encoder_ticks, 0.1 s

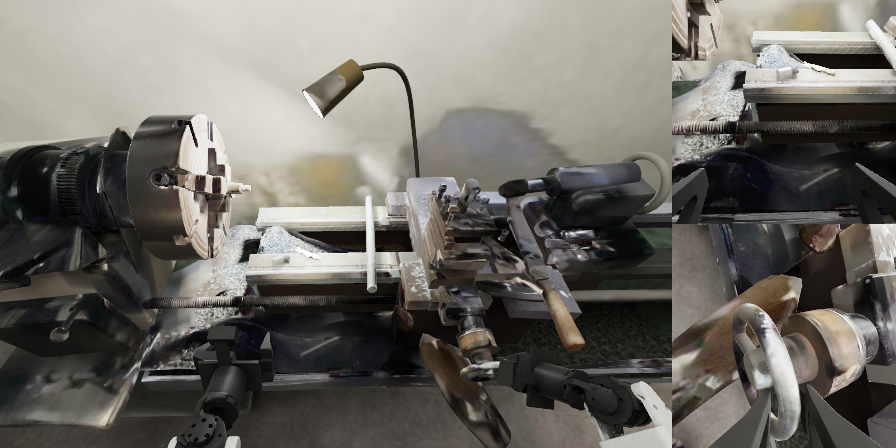R joints 25 -28 -6 116 37 -4 55, 421 -286 82, 53 39 -75, 85 -20 49, 21. L joints -32 3 2 -126 5 27 0, 440 241 159, 92 -1 -39, 0 -100 1, 90. Torso joints -30. Base. Camera 158 62 787, 69 0 -73, 0 -100 0
2336,1728,1980,3365,2464,2001,2672,21,1688,2083,2075,618,2100,2355,2049,90,-30,0,0,2048

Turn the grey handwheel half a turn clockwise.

2337,1752,1928,3300,2316,2101,2679,11,1688,2083,2075,618,2100,2355,2049,89,-30,0,0,2048
